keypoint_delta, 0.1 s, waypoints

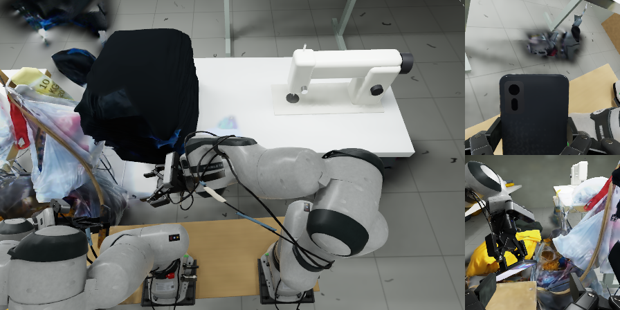R -326 865 347, -96 27 -6, -4 8 100, 89. L -495 993 261, 69 65 31, 72 -56 -41, 77. Camera 1696, -1 88 48, 100 2 0

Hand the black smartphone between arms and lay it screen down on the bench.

R506483502503515499497485508 L501506484438567514482508466
